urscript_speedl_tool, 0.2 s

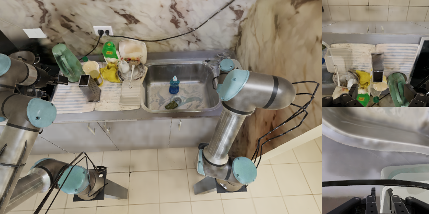R 502 969 752, 46 86 24, -23 -14 96, 24. L -471 607 477, -2 88 48, -100 0 -5, 88. Camera 1257, -1 86 50, 100 1 0

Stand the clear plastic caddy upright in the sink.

speedl(in_tool([0.002, -0.001, -0.002, 0.00, 0.00, 0.00]), a=5) # right
rq_move(185) # right
speedl(in_tool([0.000, 0.000, 0.000, 0.00, 0.00, 0.00]), a=5) # left
rq_move(0) # left
